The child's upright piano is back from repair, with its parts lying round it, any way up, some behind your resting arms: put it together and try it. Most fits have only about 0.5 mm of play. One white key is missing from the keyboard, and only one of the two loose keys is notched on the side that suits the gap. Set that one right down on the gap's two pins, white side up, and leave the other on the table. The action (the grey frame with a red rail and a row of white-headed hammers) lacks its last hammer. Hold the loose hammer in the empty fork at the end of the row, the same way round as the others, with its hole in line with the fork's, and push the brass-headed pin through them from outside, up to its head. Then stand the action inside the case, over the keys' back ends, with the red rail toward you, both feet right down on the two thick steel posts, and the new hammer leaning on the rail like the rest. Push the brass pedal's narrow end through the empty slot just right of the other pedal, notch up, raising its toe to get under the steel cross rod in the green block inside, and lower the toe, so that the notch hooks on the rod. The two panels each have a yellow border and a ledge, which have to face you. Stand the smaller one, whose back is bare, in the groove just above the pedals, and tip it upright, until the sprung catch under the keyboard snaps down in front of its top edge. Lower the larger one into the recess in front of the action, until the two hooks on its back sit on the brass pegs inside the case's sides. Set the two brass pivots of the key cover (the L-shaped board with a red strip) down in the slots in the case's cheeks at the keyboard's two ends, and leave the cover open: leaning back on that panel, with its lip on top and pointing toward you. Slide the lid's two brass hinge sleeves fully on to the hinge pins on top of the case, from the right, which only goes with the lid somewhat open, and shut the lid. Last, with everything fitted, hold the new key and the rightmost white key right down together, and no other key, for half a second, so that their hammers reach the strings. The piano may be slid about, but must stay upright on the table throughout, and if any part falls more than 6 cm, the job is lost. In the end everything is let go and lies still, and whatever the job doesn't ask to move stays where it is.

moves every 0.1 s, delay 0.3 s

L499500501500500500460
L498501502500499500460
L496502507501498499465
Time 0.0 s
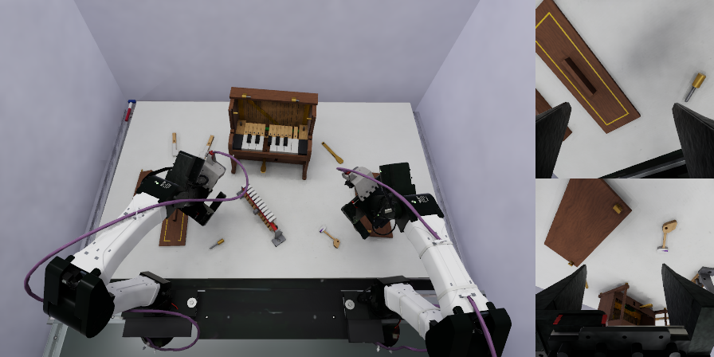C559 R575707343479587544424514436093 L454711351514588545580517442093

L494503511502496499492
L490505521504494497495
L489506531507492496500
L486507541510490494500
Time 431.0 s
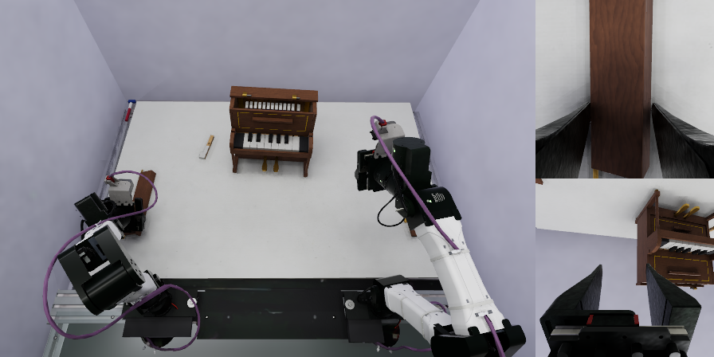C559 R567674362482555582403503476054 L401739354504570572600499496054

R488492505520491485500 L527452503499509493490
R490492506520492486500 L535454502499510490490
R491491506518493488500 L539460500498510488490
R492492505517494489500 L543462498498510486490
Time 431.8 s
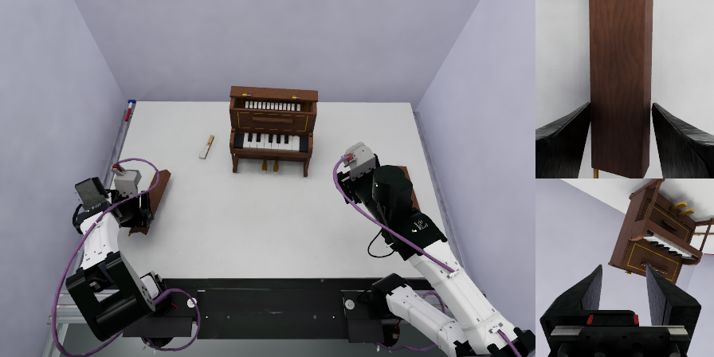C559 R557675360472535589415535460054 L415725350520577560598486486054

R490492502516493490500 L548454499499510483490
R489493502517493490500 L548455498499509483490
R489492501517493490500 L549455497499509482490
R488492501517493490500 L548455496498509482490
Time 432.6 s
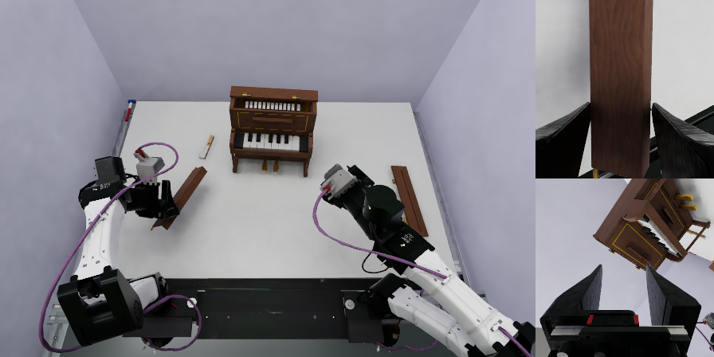C559 R549675359459518590433560457054 L439709347548575545588462470054

R486491499517491490500 L551462507496510480490
R485493498516491491500 L549463509497509480490
R483494497516490490500 L549463511497509480490
R482493497516489490500 L549461514498509479490
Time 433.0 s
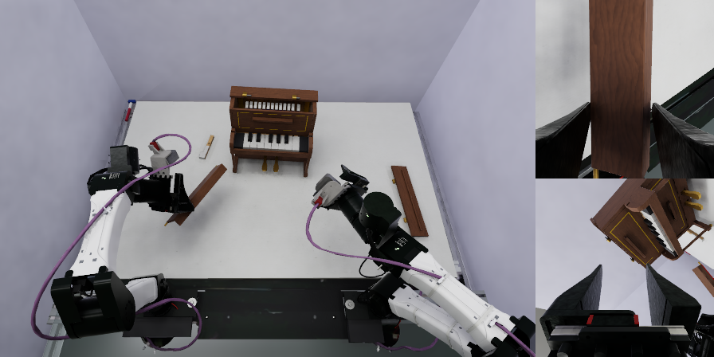C559 R546675359455511588442572461054 L452702347560571536579450465054

R483493497516489491500 L548461517499509480490
R482493496516489491500 L549460518500510479490
R481494496516488490500 L550459518500510478490
R481496496515488490500 L549458517500510478490
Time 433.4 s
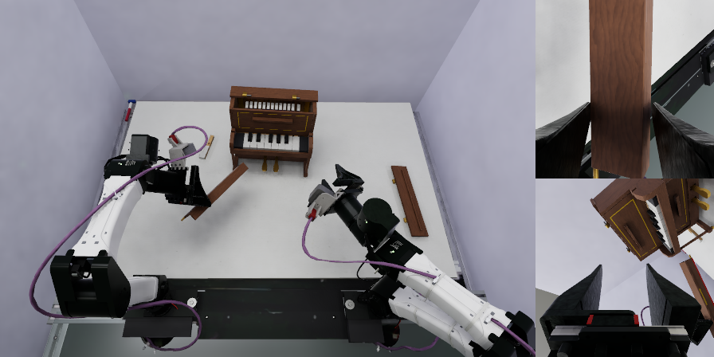C559 R543675358448504585453582467054 L465698348572566523569438463054

R481497496516488490500 L550457517500510478490
R482498496516489489500 L550456516500511478490
R484497497515490490500 L547456515500511478490
R483496497517489489500 L547456515500511478490
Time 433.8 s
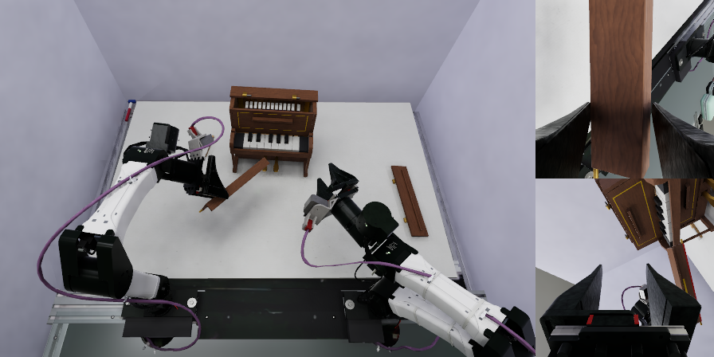C559 R539674357440499580463589474054 L478694352581558513558427463054

R481496496518487488500 L547456514499511478490
R484497495515489490500 L537460511501510481490
R484497495516489490500 L531461509501509482490
R483496494518488489500 L525463507502508483490
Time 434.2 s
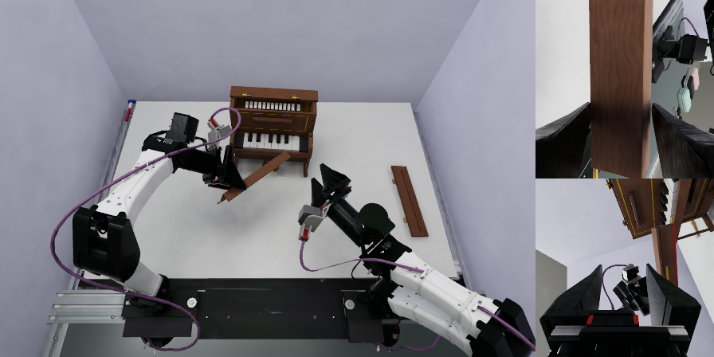C559 R534674357432496573475595483054 L491689355588547503545419463054

R481497495519488488500 L520465506503507485490
R480497496518488488500 L517467504504506487490
R480497498514490491500 L511470502504505489490
R482495500511492495500 L508471502505505490490
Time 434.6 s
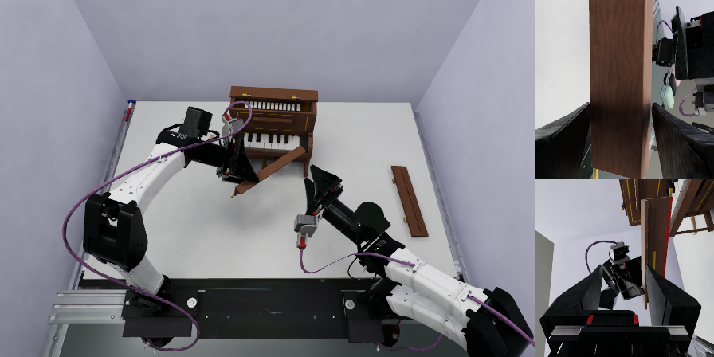C559 R529675356424495565488599493054 L499686358592539497536414465054

R484491501508494498500 L506473502505505490490
R487488501507496500500 L506474502505505491490
R489484502506498501500 L505475501505505491490
R490482504506498502500 L505475501505504491490
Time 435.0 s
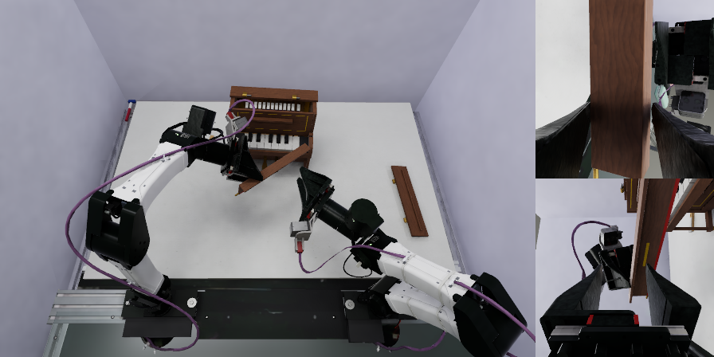C559 R524678356418498558498600502054 L501684358593537496533412465054

R489484504505498502500 L504477500505504492490
R489486505504499502500 L503484499503503494490
R490487503503499502500 L501490498502502497490
R491486502504499503500 L500495498
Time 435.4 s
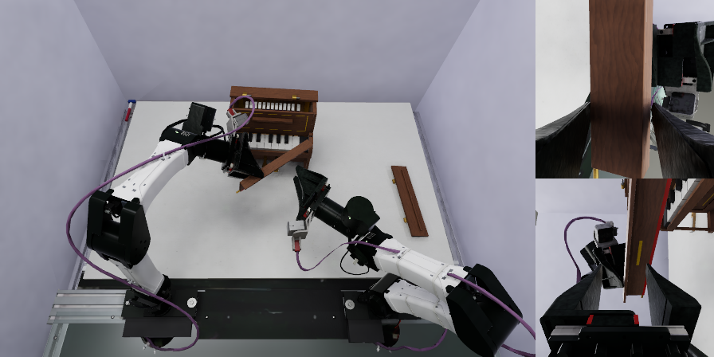C559 R522677358417497556500600504054 L502681359594533495529412463054

R494486502504499503500 L499498499
R496487502503500502500
R497487501503500502500
R497487501503500502500
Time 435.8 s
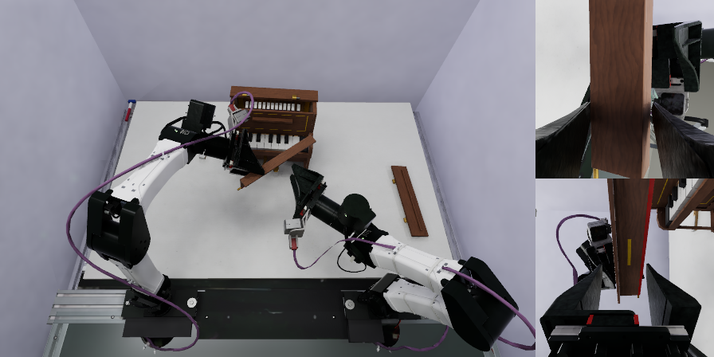C559 R520677358417497555500600505054 L503678359595529493524411461054

R498489501503500502500
R498490501
R499493501
R499497501
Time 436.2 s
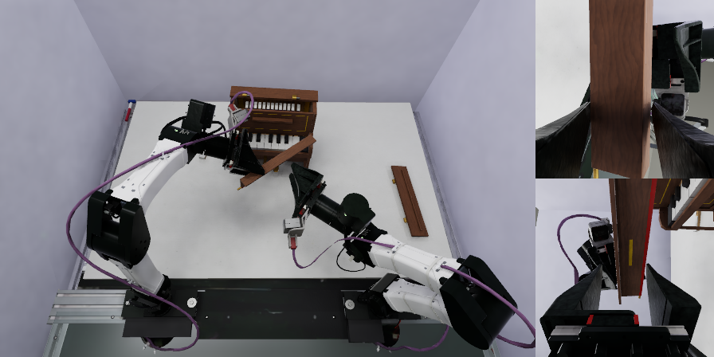C559 R519676359417496555499600506054 L503678359596529493524411460054

hold
hold
hold
hold
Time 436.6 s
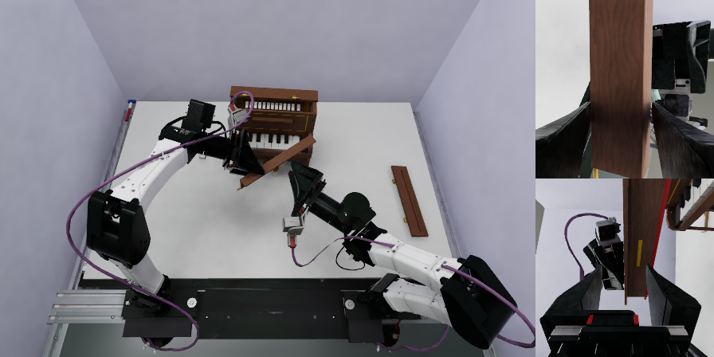C559 R519674359417493555497600508054 L503678359595529493524411461054

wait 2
R499501500
R497500502
R495500503
R493499505
R492498506499499500500
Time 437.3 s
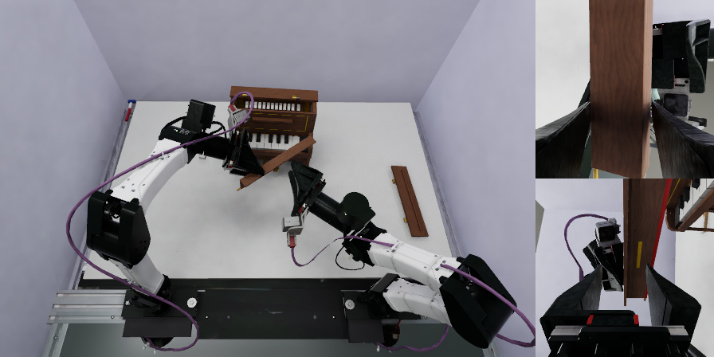C559 R518674359417494555497600508054 L503678359595529493524411461054

R491497506
R491496506
R493498504
R494499504
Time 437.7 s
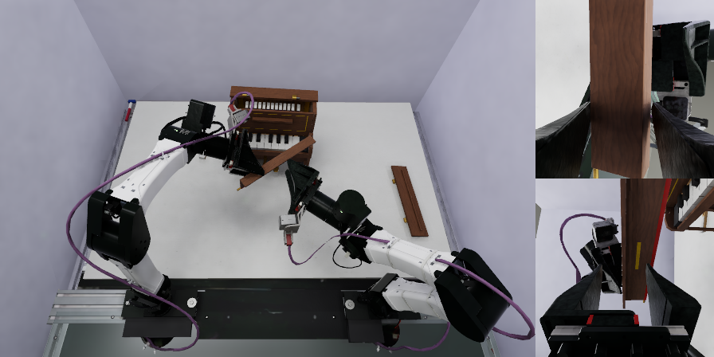C559 R516674360417495555498600507054 L503678359595530493525411461054

R494499504
R494498504
R494498504500499500500
R494498504
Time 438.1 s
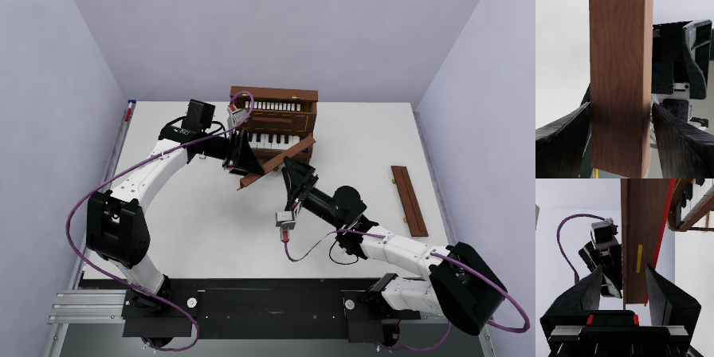C559 R514674362416495554498600507054 L503678359595530493525411461054

R495498503
R496499502
R498499500
R499498500
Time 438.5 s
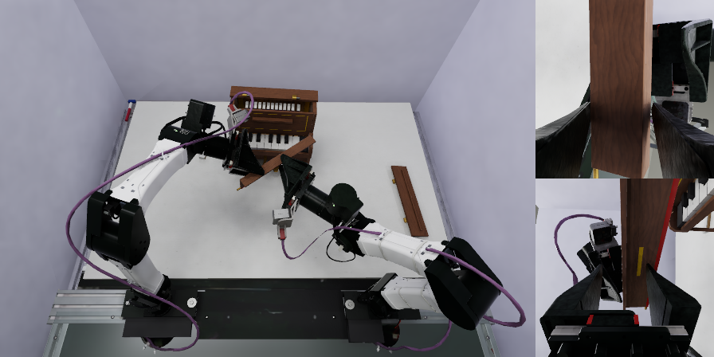C559 R512674363416495554498600506054 L503678359595530493525411461054

R499498500
R499498500
hold
hold
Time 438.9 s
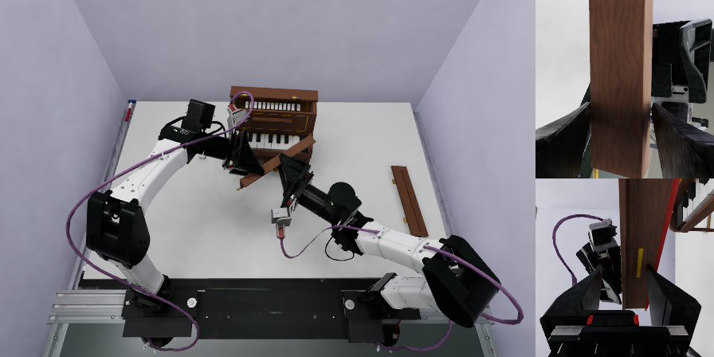C559 R512674364416495554499600506054 L503678359595530493525411461054

hold
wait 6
R500500499499500500460
R500500499499500500460
R500500500499500500460
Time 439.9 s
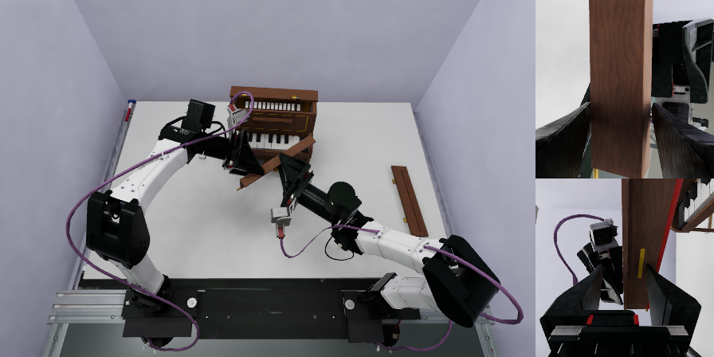C559 R511673364416495554498600507054 L503678359595530493525411461054

R500501499499500499484
R500501499499500499491
R501501499499500500495
R500501499499500500495
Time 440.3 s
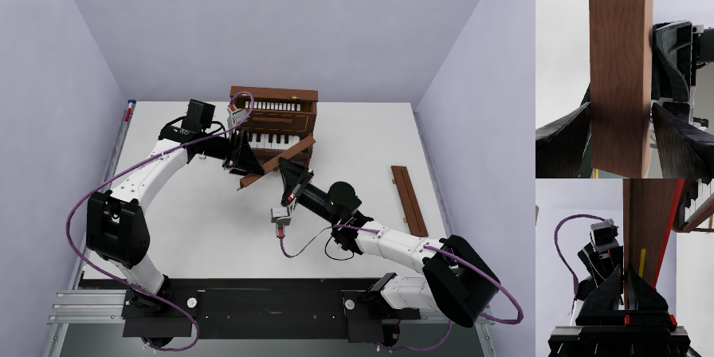C559 R511673364416495554498600507007 L503678359595530493525411461054

R500500499500500500495
R500501499
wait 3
L500501500500500500527
L500501500500500500527
L500501500500500500526
R502498500
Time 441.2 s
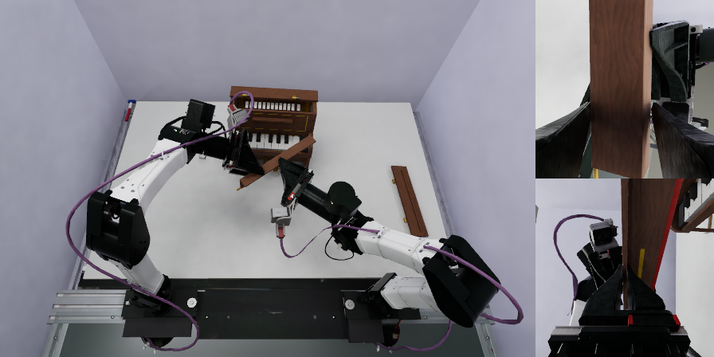C559 R511673364416495554498600507005 L503678359595530493525411461055

R503497501
R503497501
R503497501
R502498501 L499501501
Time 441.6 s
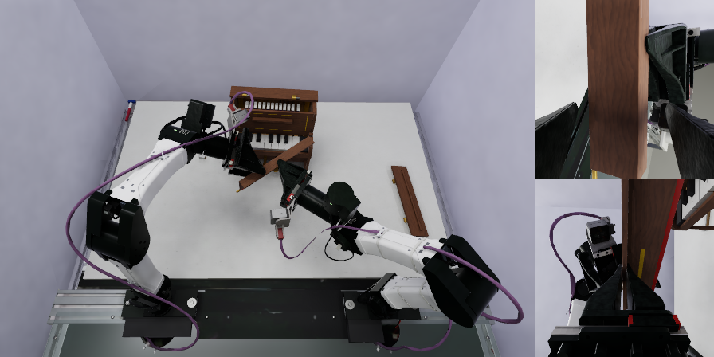C559 R511674363416496554499600506005 L503678359595530493525412460080

R502498501 L498500502
L495498505
L493496507
L489493510
L485494513497500500500
L484499514494500501500
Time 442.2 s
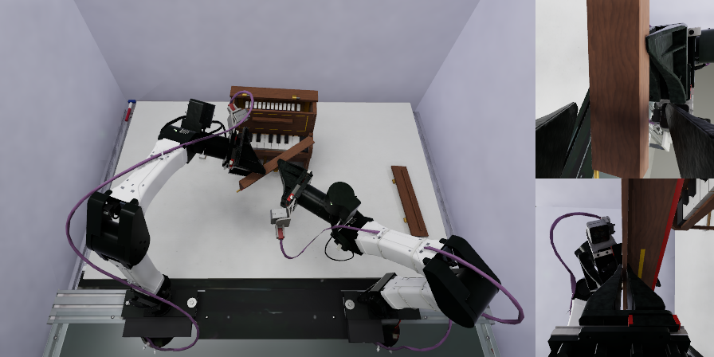C559 R511674363416496553499600506005 L503677359595529494524412459080

L485504512492500501500
L487509509493499501500
R500502500 L489512505495497500500
R500502500 L488516507499494500500
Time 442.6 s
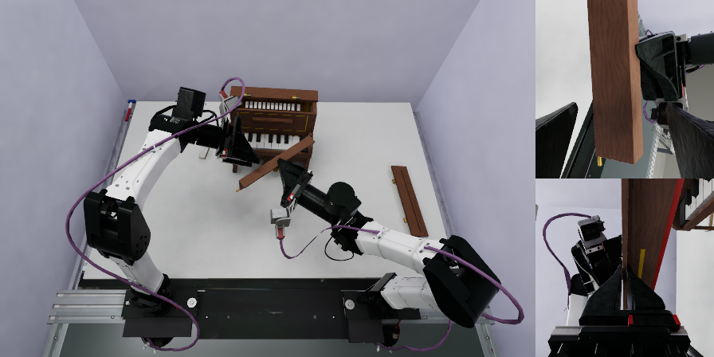C559 R511673363416495553498600507005 L498671365596529498525415454080

R500502500 L487520509503490500500
R500502500 L483520512508486501500
R500502500 L481517517512482501500
L480515523516479501500
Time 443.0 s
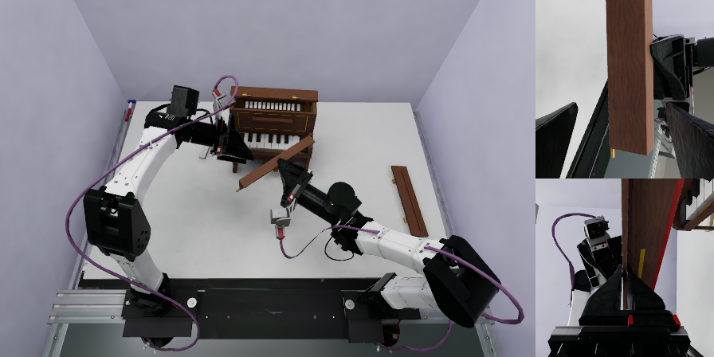C559 R511673363416495553498600507005 L495674368595530501527415455080

R500502501499501499495 L479517527516478501500
R499501504500503500495 L479519529516477501500
R498501507500505500495 L478518531517476501500
R498500513500510500495 L478518530517476501500
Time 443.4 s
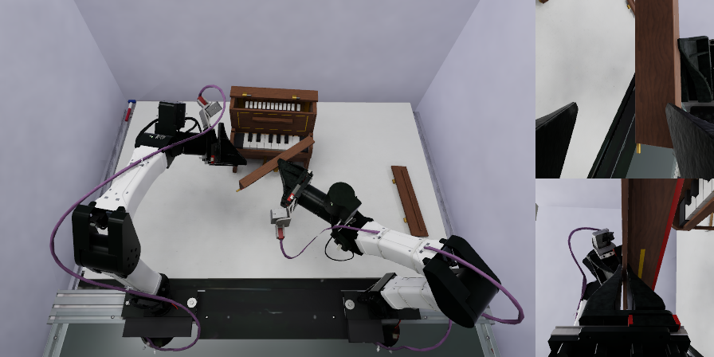C559 R511673363416495553498600507005 L489680369594529519535421449080

R496499519500514500495 L477516530518475500500
R493497525501519500495 L476514531519475500500
R492489531504523502495 L475514531519475500500
R494485536506527502495 L474512531519475500500
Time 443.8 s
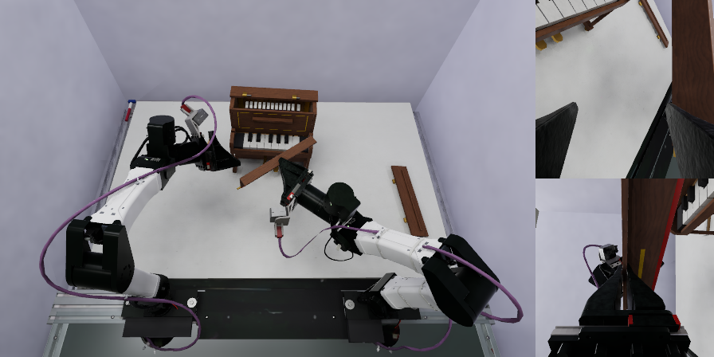C559 R511675365418496557499600506005 L483686375587526541547430445080

R496484537506530503495 L473511530520475499500
R498483537506532503495 L472510529520475499500
R499482536506532503495 L472509529520475499500
R501483534506531502495 L474508528519476499500
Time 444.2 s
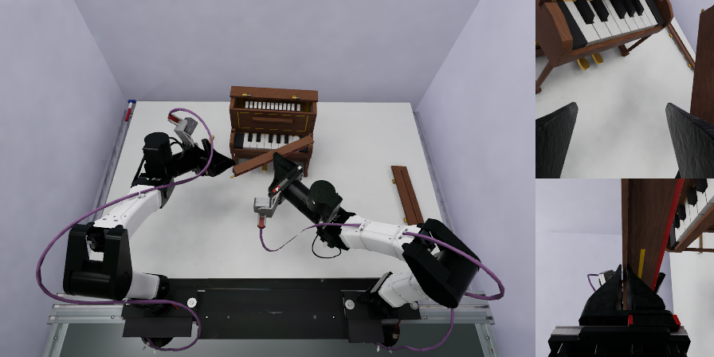C559 R508676372430497571501600505005 L477693381577520561559441445080

R502486531506529502495 L477512526517478498500
R504489526505525501495 L480512520513481498500
R505492522504520501495 L483508516511484498500
R505495518503514500495 L486502512508488498500
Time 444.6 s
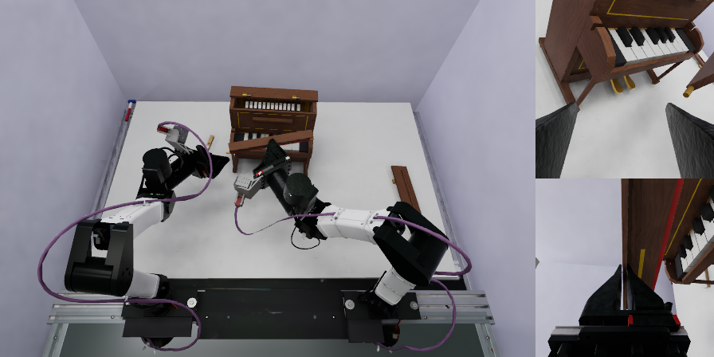C559 R505674383451493587502600509005 L470696387563508577570452448080

R503497516502509501495 L490501509506491498500
R501499516502506500495 L493505505502494498500
R499502516502504500495 L495510503500496499500
R500503517502503500495 L496513501498496499500
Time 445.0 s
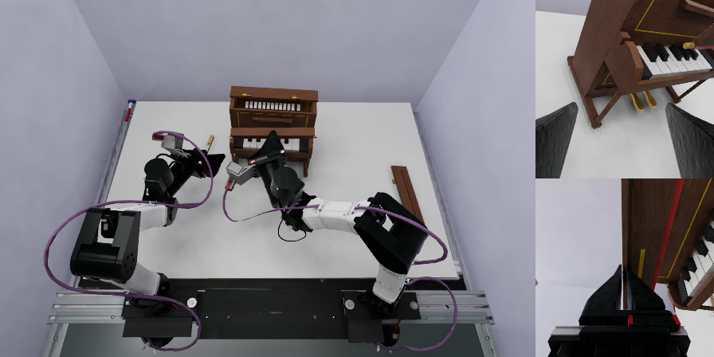C559 R506674389466491594503599511005 L466697391554499584576457451080

R500503517 L497514501497497499500
R498500513 L497516501496497499500
R496498512 L498514501496497499500
R495497511 L499508501498498499500
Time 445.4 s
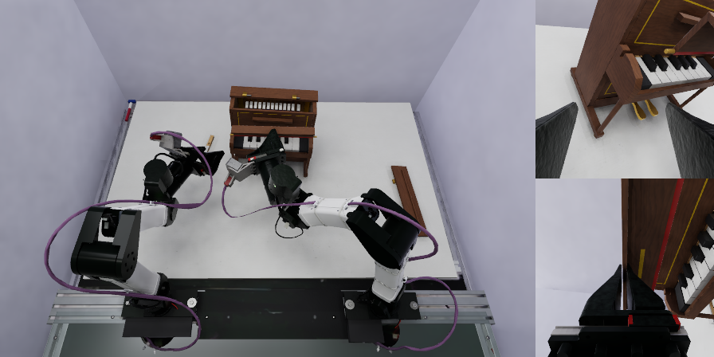C559 R507677393469491595504599511005 L465695392552495585577459451080

R495498512
R495499513 L501498500
R494500513 L502499499
R493499510 L502499499
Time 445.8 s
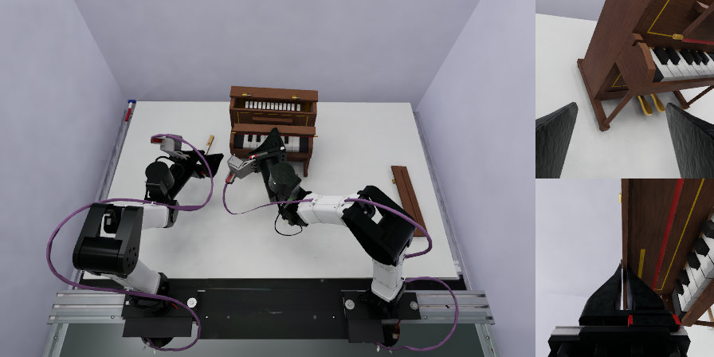C559 R508678395471491595504599511005 L464700392549498587578457455080

R493498508 L502500499
R493496507 L502501499
R494495506 L502501499
R494495506
